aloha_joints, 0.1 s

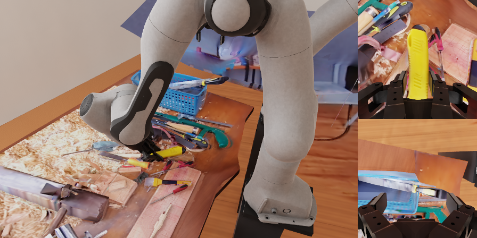R joints 0 -40 0 -155 0 113 45, 326 -227 300, -2 0 -100, -100 0 2, 85. L joints -5 19 12 -133 -25 118 129, 387 213 65, -44 -38 -82, -55 83 -9, 32. Camera 86 837 808, 25 -72 -65, -94 -33 0
[-0.091, 0.327, 0.208, -2.324, -0.442, 2.061, 2.254, 0.38, 0.005, -0.698, 0.000, -2.702, 0.002, 1.979, 0.793, 1.00]

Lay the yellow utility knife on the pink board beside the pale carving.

[-0.024, 0.221, 0.281, -2.389, -0.443, 2.041, 2.219, 0.00, 0.005, -0.698, 0.000, -2.702, 0.002, 1.979, 0.793, 1.00]
